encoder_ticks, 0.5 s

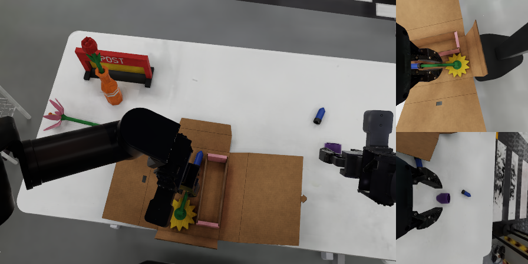R joints -11 -43 20 -98 -69 55 -31, 464 -310 73, 48 2 -88, 5 -100 0, 61. L joints -55 34 -87 -86 -51 -40 -58, 325 82 40, -3 -8 -100, 20 98 -9, 18. Camera 141 28 926, 37 4 -93, 12 -99 0
1919,1563,2272,934,1257,2670,1697,61,1424,2433,1056,1067,1473,1599,1383,18

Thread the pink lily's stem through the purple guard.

1919,1563,2272,934,1257,2670,1697,62,1427,2537,1124,1033,1600,1593,1442,19
